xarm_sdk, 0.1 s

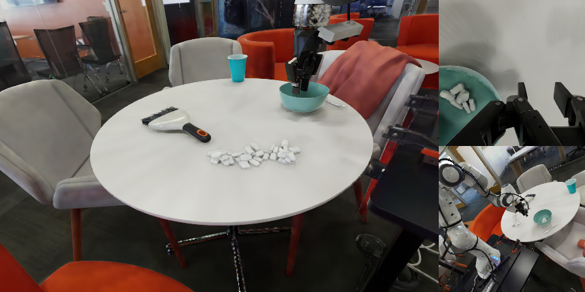R 474 -13 121, 1 0 -100, 17 99 0, 37. Camera 184 625 371, 60 -58 -55, -73 -68 -7
arm.set_servo_cartesian([474.1, -12.7, 121.0, -180.0, 0.3, 170.3])
arm.set_gripper_position(354)

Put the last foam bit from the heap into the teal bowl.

arm.set_servo_cartesian([449.1, 21.4, 129.2, -180.1, 0.2, 164.9])
arm.set_gripper_position(351)
